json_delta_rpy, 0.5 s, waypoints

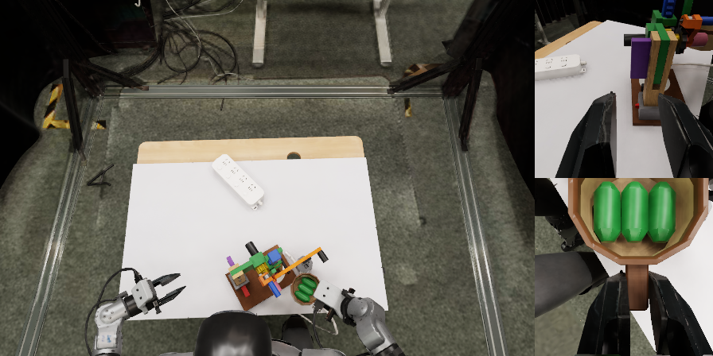R 148 -187 150, 26 44 -86, 86 -51 0, 14. L 193 184 218, 47 -85 -25, -88 -48 0, 29. Camera 65 -42 1196, 38 0 -92, -3 -100 -1

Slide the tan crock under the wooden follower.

{"right": {"position": {"x": 3.1, "y": 36.3, "z": -58.3}, "rotation": {"roll": -0.3, "pitch": 0.2, "yaw": 4.1}, "grip": 0.00}, "left": {"position": {"x": -0.2, "y": -0.1, "z": -0.2}}}
